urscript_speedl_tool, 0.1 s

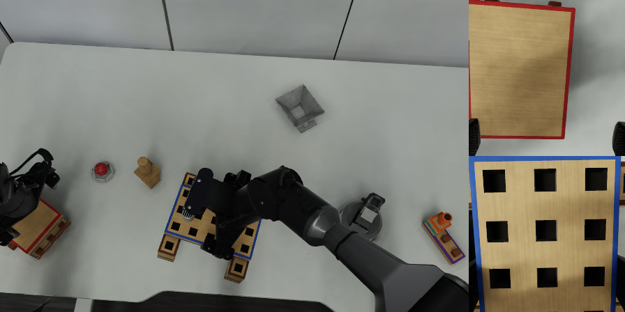R -33 811 227, -41 91 5, 27 7 96, 95. L -377 830 259, -9 98 15, 56 -8 83, 99. Camera 943, 0 92 40, 100 0 0

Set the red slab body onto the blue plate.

speedl(in_tool([-0.022, 0.003, 0.062, -0.02, -0.30, -0.40]), a=5) # right
rq_move(117) # right
speedl(in_tool([0.047, -0.053, 0.094, 0.10, 0.19, 0.12]), a=5) # left
rq_move(0) # left
